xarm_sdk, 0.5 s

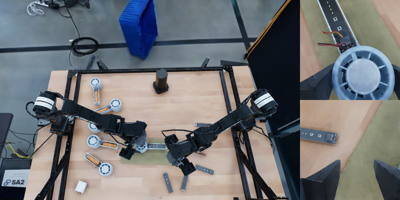R -169 -87 60, -23 46 -86, 90 45 0, 39. L -97 56 52, -24 -51 -83, -89 45 -1, 59. Camera -307 14 1035, 42 -1 -91, -2 -100 0
right.set_servo_cartesian([-169.2, -87.4, 59.8, -179.8, -30.8, 116.3])
right.set_gripper_position(413)
left.set_servo_cartesian([-97.0, 55.9, 52.0, -179.2, -34.3, -117.1])
left.set_gripper_position(626)

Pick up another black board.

right.set_servo_cartesian([-242.1, -158.0, 50.2, -179.5, -37.6, 160.8])
right.set_gripper_position(422)
left.set_servo_cartesian([23.4, 80.9, 74.0, -178.7, -34.6, -120.9])
left.set_gripper_position(462)
